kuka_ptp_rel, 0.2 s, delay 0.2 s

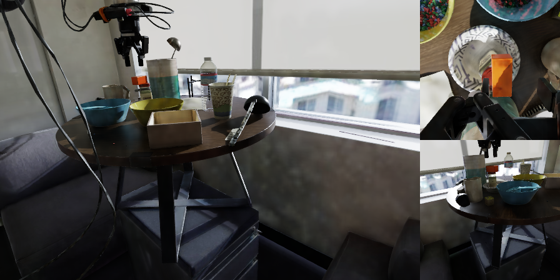R joints 8 30 10 -59 -5 87 5, 672 166 184, -4 -1 -100, -20 98 0, 60. Camera 64 -607 227, 76 54 -36, 57 -82 -5

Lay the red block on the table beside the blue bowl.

PTP_REL {A1 -0.04, A2 -0.29, A3 -0.07, A4 -0.68, A5 0.14, A6 0.52, A7 0.07}
GRIP(60.4)
